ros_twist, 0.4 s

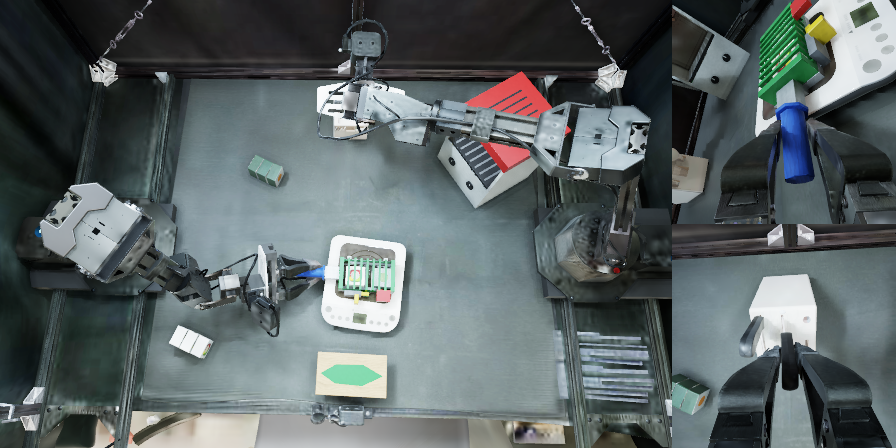R 250 3 169, 54 7 -84, 0 -100 -8, 9. L -52 76 49, 23 -93 -28, -69 4 -72, 20. Camera -250 27 990, 30 1 -95, 2 -100 0

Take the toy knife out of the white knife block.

right_twist: {linear: {x: -0.055, y: -0.012, z: 0.084}, angular: {x: 0.01, y: -0.01, z: -0.02}}
right_gripper: {position: 0.000}
left_twist: {linear: {x: 0.000, y: 0.000, z: 0.000}, angular: {x: 0.00, y: 0.00, z: 0.00}}
left_gripper: {position: 0.000}
